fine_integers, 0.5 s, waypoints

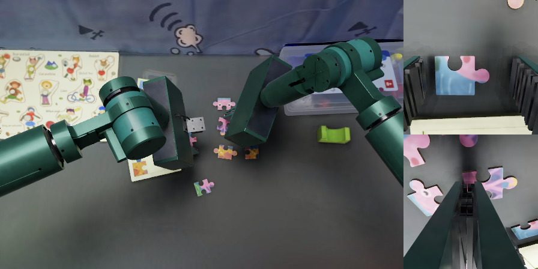R 463 -70 34, 13 32 -94, -93 37 0, 2. L 416 20 26, 7 -27 -96, -98 -17 -2, 55. Camera 221 -8 714, 28 0 -96, 0 -100 0
46271,-7049,3423,-15934,23519,2811,167,41620,1971,2581,22614,-19063,3429,5466

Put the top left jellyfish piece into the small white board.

46106,-6602,3610,-15950,23457,2856,180,42228,2030,1463,22546,-18905,2951,4768
